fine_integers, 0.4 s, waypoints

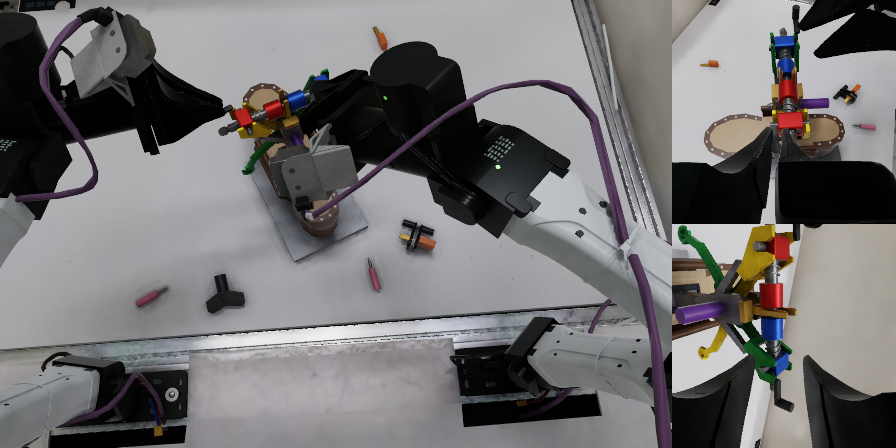R 304 -25 287, 50 74 -45, 49 19 85, 41. L 312 100 292, 31 -93 -20, -95 -31 1, 9. Camera -30 -28 804, 33 -1 -94, -7 -100 -1
30374,-2484,28653,11117,22977,15546,4051,31181,9994,29203,16092,-11537,13099,895

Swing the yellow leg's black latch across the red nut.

30381,-2481,28636,11133,22974,15523,4098,30731,9717,29284,16810,-10901,13698,690
